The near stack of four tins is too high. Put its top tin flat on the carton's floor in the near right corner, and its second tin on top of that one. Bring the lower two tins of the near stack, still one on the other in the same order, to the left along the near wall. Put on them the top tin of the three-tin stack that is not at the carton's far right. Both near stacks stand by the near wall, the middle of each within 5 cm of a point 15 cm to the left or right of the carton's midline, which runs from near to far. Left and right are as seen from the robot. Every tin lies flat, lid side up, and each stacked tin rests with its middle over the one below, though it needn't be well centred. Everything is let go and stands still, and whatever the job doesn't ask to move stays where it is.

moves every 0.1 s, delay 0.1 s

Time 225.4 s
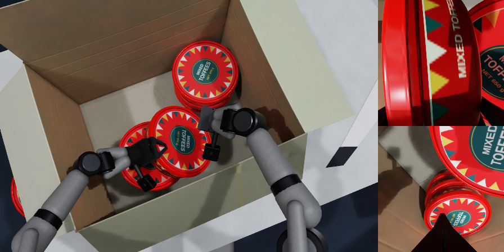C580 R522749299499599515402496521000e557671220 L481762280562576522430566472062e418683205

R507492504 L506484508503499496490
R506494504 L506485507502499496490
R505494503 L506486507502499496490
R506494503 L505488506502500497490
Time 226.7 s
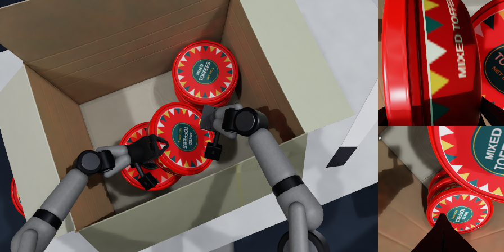C580 R524747300501598517402497522000e558670219 L483758282563574523432568473062e419683205

R520468506506500500500 L525512508496501512490
R519469505506500500500 L523509505496502511490
R518470505506500501500 L519506504496502512490
R518469505506500501500e514493489 L514504506497501513490
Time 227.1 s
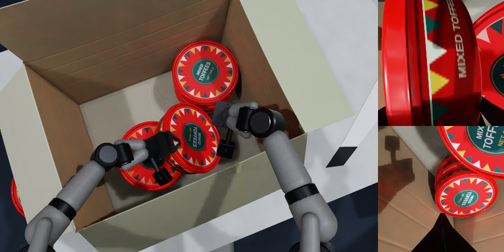C580 R533735302503597525403497522000e561665214 L491762284553583517422555471062e425683211

R517469505506500500500e514494490 L512504506497500513490
R519471504505500500500 L513505503497500512490
R520474503505500499500 L513506501497501512490
R520471505507500499540 L513509501496501513490
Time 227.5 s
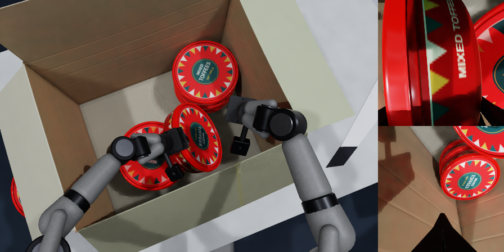C580 R541724304503595532402496522000e565662210 L497763285539591513414541469062e431682216

R520468505508500499540 L513511501496501513490
R520469505508500499540 L514512500497501513490
R521470505509500498540e513495487 L514515499497501513490
R521470504510501498540e515495486 L512517499496501513490
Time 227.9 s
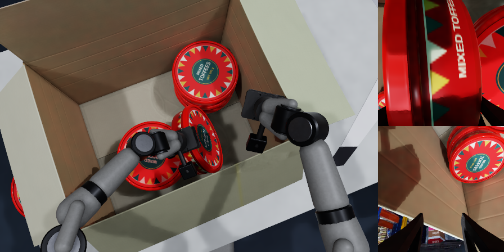C580 R550711306506590542402497521050e568659206 L503767285525597507409526469062e439683221

R522474503509501498533 L511519499496500513490
R523475504510501497516 L508524500496500514490
R522473504510500497506 L507527499496500514490
R521471503510500497500 L506528500496500514490
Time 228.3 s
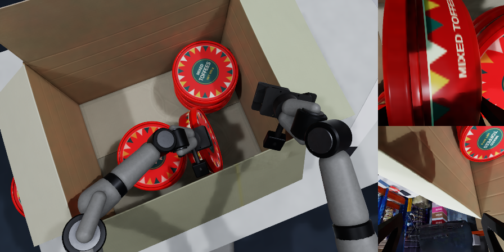C580 R560700308511583554403499522088e572657200 L508773286510600502406510468062e448686226

R522472503510500496500 L502530499496501514490
R521471504511500496500 L499531499496500513490
R520471504511500497500e513500489 L496532498496500513490
R510483502506500499500e511502494 L483521500497500511490
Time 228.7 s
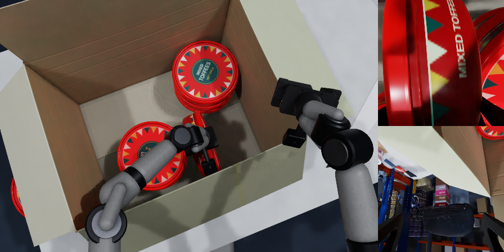C580 R570689309517574565403502523089e575655196 L511783286496600497405495468062e457692230

R503497501 L472511500498499509490
R500508501 L462505503499498509490
R498507501 L455505504499498510490
R497504501 L455505504498496510490
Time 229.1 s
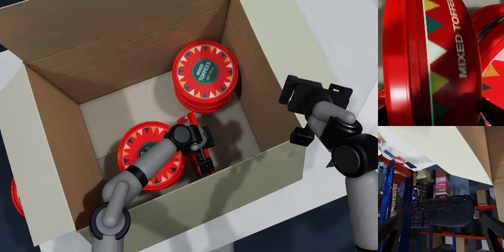C580 R572684310517571569403501523089e577656194 L505786287490599494406489466062e458695231

R497504501 L455506504498494511490
R497504501 L451507508497488512490
R498503501 L446507510497483513490
L444508511497480513490
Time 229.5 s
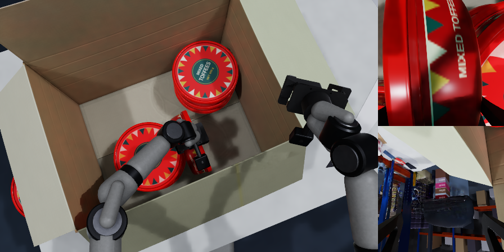C580 R572685310517571568403501523089e577656194 L500785290491599491411488456062e456695230

L444509509496481513490
L446510506495481513490
L447510502494482513490
L447509492493488513490
